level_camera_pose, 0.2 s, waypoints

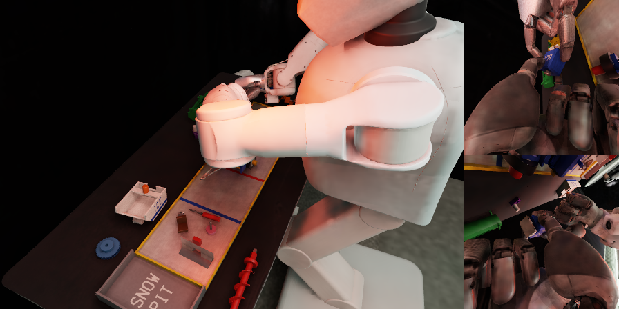R -12 644 955, -59 65 -47, 64 3 -77, 34, tips -54 -71 198, -52 -116 199, -28 -77 96, -8 -81 90, 9 -89 81. L -30 634 933, 31 26 91, -26 95 -18, 32, tips -54 73 196, -52 114 196, -29 79 95, -10 81 92, 9 87 82. Camera 765, 0 68 73, 100 0 0
R497661489441565453564503423034t500500500i500500500m500500500r500500500l500500500 L492659483531526591474595482032t500500500i500500500m500500500r500500500l500500500

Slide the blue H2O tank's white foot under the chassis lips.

R497661489441565453564503423046 L492659483531526591474595482000
